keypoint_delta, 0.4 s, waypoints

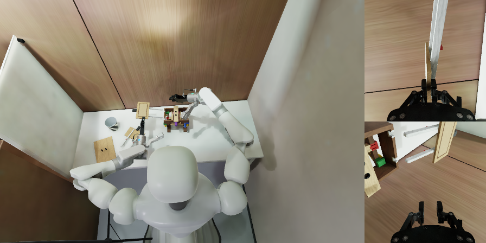R -88 1003 786, -81 49 32, -55 -83 -12, 22. L -287 1087 689, -2 0 100, -15 99 0, 7. Camera 1298, -2 85 52, 100 3 0

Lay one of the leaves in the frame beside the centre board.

R500501500502503500497495499 L500514500501493500499507500
